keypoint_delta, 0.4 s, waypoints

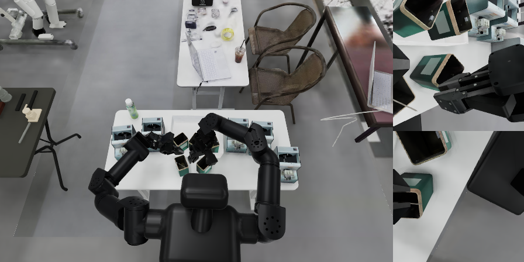R -35 1236 493, -38 89 -25, -80 -45 -39, 14. L -98 1256 549, 78 62 -12, -15 0 -99, 0. Camera 1426, -1 88 48, 100 1 0

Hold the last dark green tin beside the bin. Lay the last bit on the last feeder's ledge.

R485510495500500500493495497 L500500500500500500500500500
